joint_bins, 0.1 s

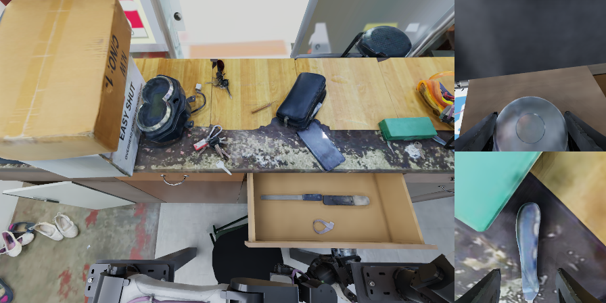R joints -36 140 117 -67 -1 -78, 382 -611 208, 0 1 -100, 67 -74 -1, 41. L joints -94 174 96 68 -29 89, 41 -279 94, 42 -90 -14, 0 15 -99, 49. Camera 110 90 797, 37 1 -93, 1 -100 -1

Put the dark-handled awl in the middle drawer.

128 128 125 131 128 128 117 128 128 128 128 128 128 85
